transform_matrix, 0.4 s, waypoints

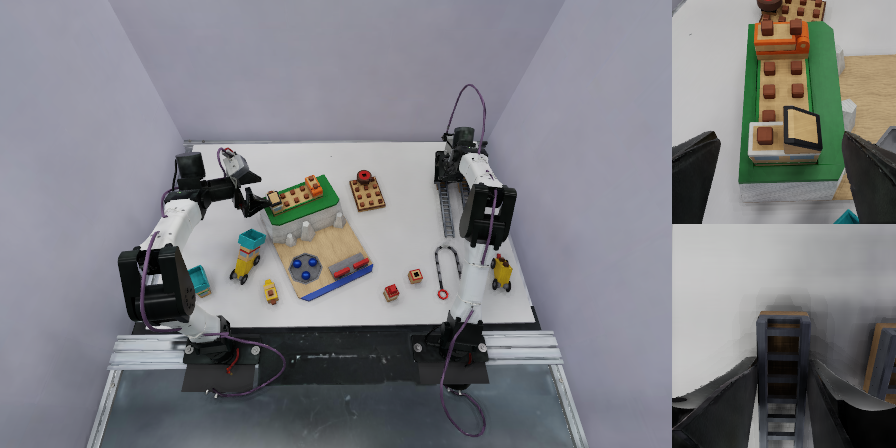R 558 -377 26, 53 -2 -85, -4 -100 0, 31. L 387 202 200, 42 -88 -25, -90 -43 -1, 88. Camera -173 14 950, 51 -2 -86, -1 -100 1
right matrix: 0.847 -0.036 0.531 0.558 -0.034 -0.999 -0.015 -0.377 0.531 -0.005 -0.847 0.026; gripper: 0.031
left matrix: 0.093 -0.905 0.416 0.387 -0.231 -0.425 -0.875 0.202 0.969 -0.015 -0.248 0.200; gripper: 0.088

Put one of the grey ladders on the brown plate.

right matrix: 0.844 -0.017 0.535 0.549 -0.016 -1.000 -0.006 -0.359 0.535 -0.003 -0.845 0.095; gripper: 0.018
left matrix: 0.093 -0.905 0.415 0.387 -0.230 -0.426 -0.875 0.202 0.969 -0.014 -0.248 0.199; gripper: 0.087
